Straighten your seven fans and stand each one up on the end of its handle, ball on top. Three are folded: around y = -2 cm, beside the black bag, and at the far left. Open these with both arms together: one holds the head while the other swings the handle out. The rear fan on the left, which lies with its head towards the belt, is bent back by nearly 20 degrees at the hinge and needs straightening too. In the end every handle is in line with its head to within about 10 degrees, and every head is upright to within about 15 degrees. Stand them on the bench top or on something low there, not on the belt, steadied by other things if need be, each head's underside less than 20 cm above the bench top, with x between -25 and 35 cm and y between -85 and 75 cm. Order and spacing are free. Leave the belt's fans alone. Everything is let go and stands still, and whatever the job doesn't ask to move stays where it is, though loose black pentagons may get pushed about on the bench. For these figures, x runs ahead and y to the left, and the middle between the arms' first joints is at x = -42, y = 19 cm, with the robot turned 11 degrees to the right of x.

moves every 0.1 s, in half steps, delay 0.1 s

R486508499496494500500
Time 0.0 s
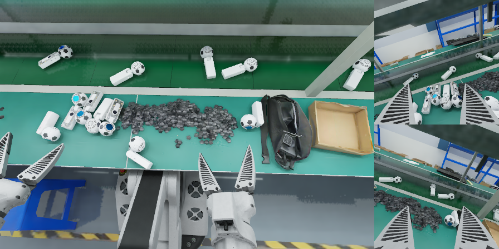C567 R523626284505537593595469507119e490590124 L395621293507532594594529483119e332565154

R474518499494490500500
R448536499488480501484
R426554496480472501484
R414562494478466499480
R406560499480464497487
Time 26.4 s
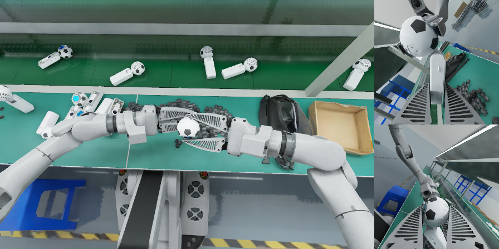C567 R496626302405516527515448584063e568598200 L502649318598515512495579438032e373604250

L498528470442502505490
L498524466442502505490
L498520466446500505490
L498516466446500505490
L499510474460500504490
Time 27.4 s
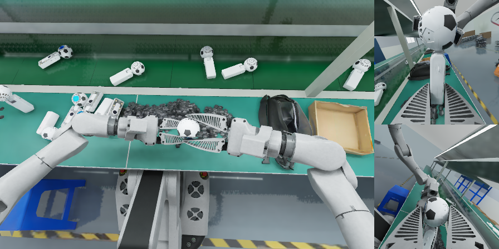C567 R496626301405517526514448584063e568598200 L502656307597525498492522403032e370606247

L500498498498500500526
L500500500500500500526
L500498500500500500523
hold
hold
hold
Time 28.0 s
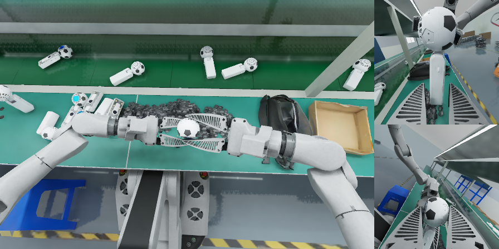C567 R496626301405517526514448584063e569598200 L502656307597525497492522403055e369606246

hold
L488498501
L476494501
R514502509498506500490 L450490501
R529504517496512500490 L428486502
R560508535494526500490 L408492505512500505500
R585514552490536503490 L398496507524498509500
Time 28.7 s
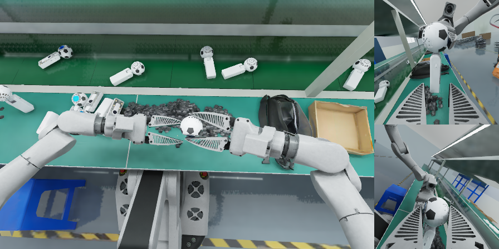C567 R500626304407516532520449584063e570597198 L490653308597525498492523403055e362603244

R599522555486540503490 L386502510537498516500
R607524559486544503490 L378508512545498522500
R609526559486544505490e502494462 L376506512545500526500
R607530557486544505490e494508464 L376506510543502528500
R605548553486544509490 L376506512543504528500
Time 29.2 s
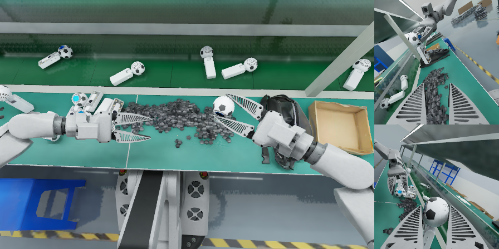C567 R526627321425517563552457573063e573591190 L461653312591539511487553416055e344594234

R601552549486544509490 L378508510544506530500
R603546557490544508490 L378508510540508532500
R597550553490540508490e478538493 L378508508538510532500e464448464
R587558548492536508490e468552502 L376508512538512534500e470452467
R578562544494534508490 L380514506534512534500
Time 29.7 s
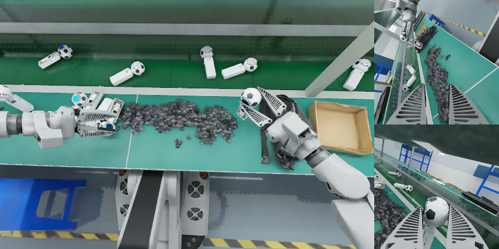C567 R552639335452519585579467552063e570596186 L429653317579556524465574443055e332579226

R552550531498522506490 L376512510532514536500
R531532520500514504490 L372514511530518539500
R515514511500506502490 L375512514526518537500e492478490
R504504504 L377510514524520537500e496490492
L384518510520522535500
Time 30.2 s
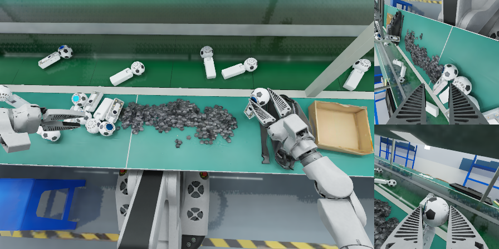C567 R562648341464519591587471540063e564604188 L396655322561572533433569472055e328569221

L387516514518522535500
L387508522516524535500
L387510522514526535500
L391512528512528533500
L391518526508530534500e506454544
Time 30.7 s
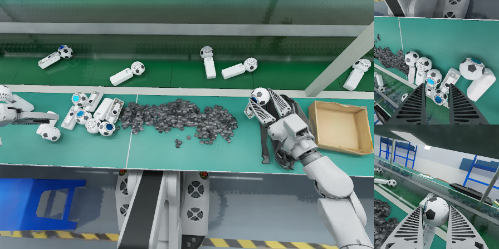C567 R562648341464519591587471540063e564604188 L365661326541585534410544498055e328566225

L389524532506532534500e511452554
L385510554510530532500
L422506548507522522500
L458500540507514514500
L483498523504506506500
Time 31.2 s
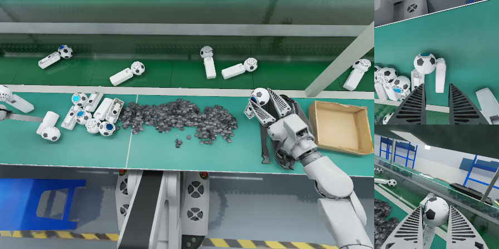C567 R562648341464519591587471540063e564604188 L342670331526593528404520520055e331560235

L497498510
hold
hold
hold
hold
hold
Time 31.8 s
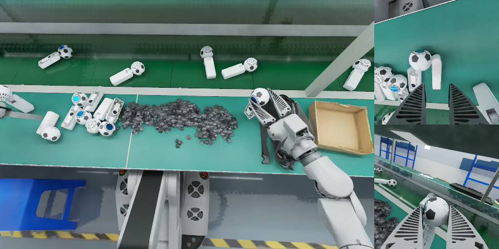C567 R562648341464519591587471540063e564604188 L340670334525593528404519522055e332560237

hold
L502512502
L506524504500502500500
R500510500 L510536507
R500518500 L512544509500502500500
R500520500 L514544509
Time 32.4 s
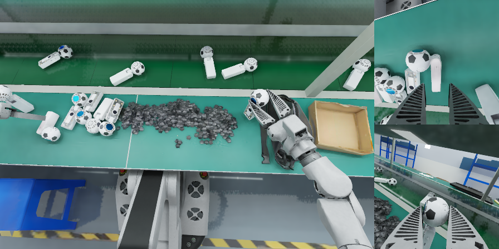C567 R562651341464520591587471541063e564605189 L341675335525593528404518523055e333562239

R500516502 L512538509
R500508502 L510536509
R498500504 L510536509
R498498502 L508526510
R498494502 L506520508
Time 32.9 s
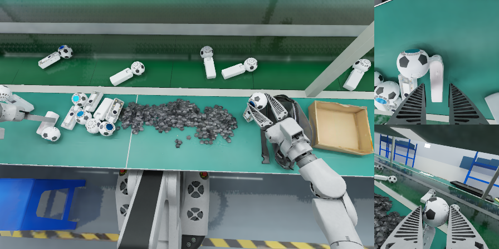C567 R562656341464520591587471540063e561608191 L344684337525593528405519524055e336567243

R498492502502500500539 L502510504500500500460
R498492500502500500539 L502502500500500500460
R498494500502500500532 L500498502500500500465
R502494500502500500507 L500500500500500500471
R502494502 L500500500500500500471
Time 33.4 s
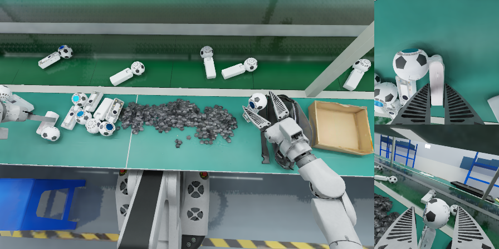C567 R561655341464520591587471541098e561608191 L345686338525593528405519524031e337568244

L500500500500500500471
hold
R503496488 L502488500
R509494478 L502476500
R520492453 L522446501504498496490
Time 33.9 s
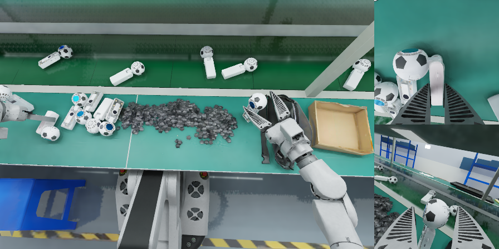C567 R562654340464519591587471540099e562607189 L345685338525593528405518524031e337567243

R525488433 L540420504506496492490
R512484425 L564420493507496488490e469472451
R500478428498498502500 L586422494511494483490e469478443
R461464436500492508500e515464443 L590430493513494483490
R431454447503488514500e507470448 L597448487513494481490
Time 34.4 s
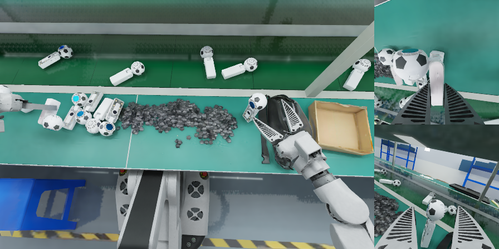C567 R565646326463516591587471540099e567599177 L363663341535585539407528522030e331562233

R401464453503486518500 L606460489513494479490
R388468460505484518500 L608466491513494479490
R384470470505484520500 L612468492513494477490
R383474476505484522500 L614470494513494477490e496546462
R381484480505484522500e466544492 L616474494513494475490e502566466
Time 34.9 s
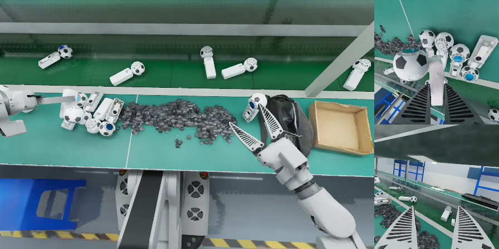C567 R539636316450506586585483550099e566596169 L391647342548570553412543522030e328564222

R383484488507484522500e458554498 L630486487511496471490
R384496494505484520496 L628482491513496471490
R384498500505484518500 L628470501515496471490
R382504508505484520500 L630474501515496471490
R381512514503484520500 L630474503516496469490
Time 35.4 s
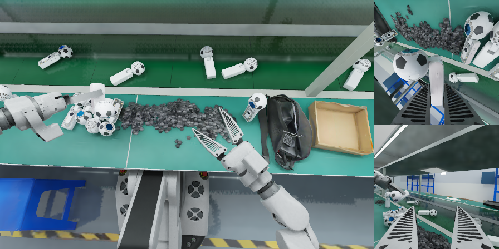C567 R508635312438492578578495562095e557608170 L422641343559550563424560525030e331581217

R391518526503488516500 L630478503516496469490
R399524531503490514500e418562548 L630480503514498469490
R429518528503492510500e432546542 L626488506514498467490
R453514522500496506500 L619496510514498469490
R477510513 L587506510511498475490
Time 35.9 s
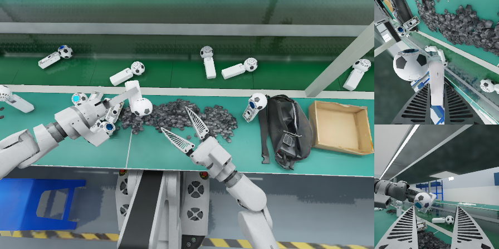C567 R485641317432483571572502570095e541621180 L454639343568525569440573532030e343603217

R490504505 L559504509507498482490
R496504500 L526502507504498492490
R496506500 L508496504
R496506500 L500496504
R496506498
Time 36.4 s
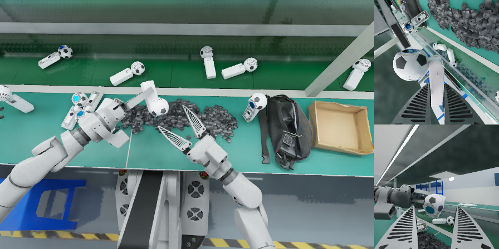C567 R483641318432482571572502570095e539622181 L464640344569515571447577535030e351611218

R496504498
hold
hold
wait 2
R488498509
R477494519
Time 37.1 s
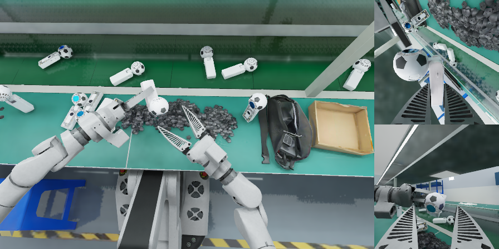C567 R482642318431483571571503570095e539623182 L464640344569515571447577535030e352611218

R466486534
R456482542500500502500
R460482542
R468484540
R478488531
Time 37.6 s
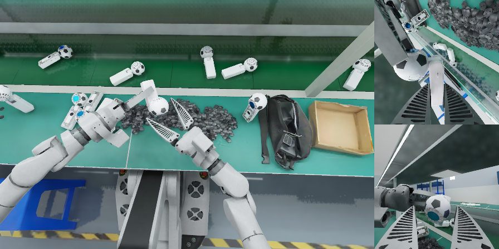C567 R472639326431483570571504571095e536625187 L464640344569515571447577535030e352611218

R487492525
R495496514500502500460
R500498508500502500460
R500500502500500500460
R500500500500500500460
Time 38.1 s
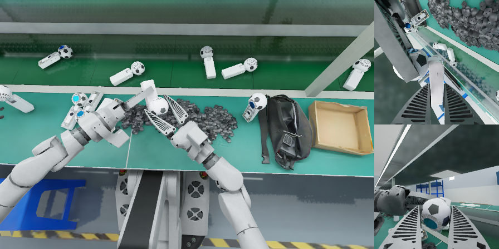C567 R470638330432483571571504570072e534625190 L464640344569515571447577535030e352611218

R500498500500500500460
R500500500500500500460
L498504500492498496490
L496508502486494493490
L492516502471490483490
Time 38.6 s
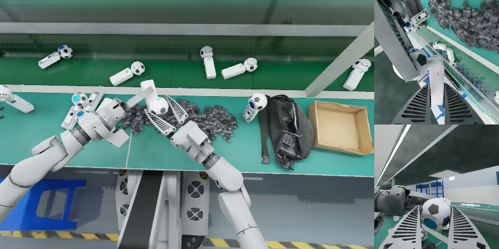C567 R470638330432483571571504570072e534625190 L464641344568516571448579532030e352612218

L488522505459486478490
L488526503455484476490
L490528501455482474490
L492528496453482472490
L492528494453482472490
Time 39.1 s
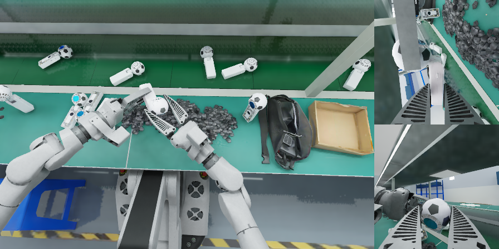C567 R470638330432483571571504570072e534625190 L461648345563530572464593492030e356615215

L494528492453482472490
L495526490453482472490
L497524486453482472490
L499524486453482472490
L501522484453480472490
